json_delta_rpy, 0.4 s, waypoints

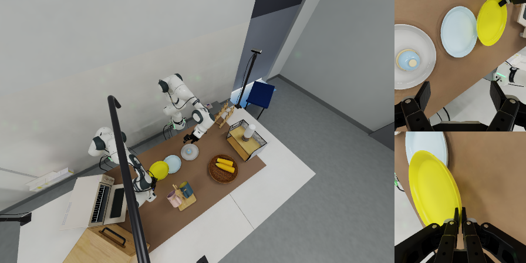R 533 -105 65, -47 41 -79, 63 -47 -62, 7. L 456 284 250, -13 -62 -78, -17 -76 63, 82. Camera 972 78 1283, -46 28 -84, 54 84 -2

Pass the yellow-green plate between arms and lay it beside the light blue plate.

{"right": {"position": {"x": 13.3, "y": -62.3, "z": -28.7}, "rotation": {"roll": 0.6, "pitch": 1.9, "yaw": 15.5}, "grip": 0.00}, "left": {"position": {"x": -3.0, "y": 50.3, "z": 27.8}, "rotation": {"roll": 1.2, "pitch": 0.0, "yaw": 0.4}, "grip": 1.00}}
